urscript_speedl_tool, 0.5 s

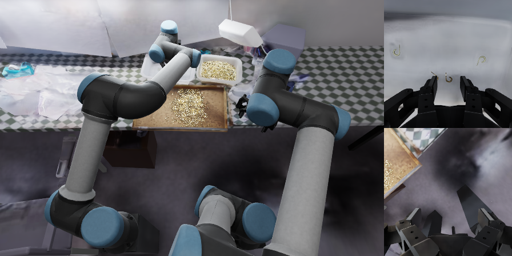R 224 711 416, -1 100 -3, 77 -2 -64, 85. L -94 982 899, 0 100 0, 100 0 -4, 35. Camera 1018, 1 88 48, 100 -1 0

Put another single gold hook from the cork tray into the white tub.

speedl(in_tool([0.000, 0.000, 0.000, 0.00, 0.00, 0.00]), a=5) # right
rq_move(0) # right
speedl(in_tool([-0.076, 0.001, -0.163, 0.00, 0.00, 0.00]), a=5) # left
rq_move(150) # left
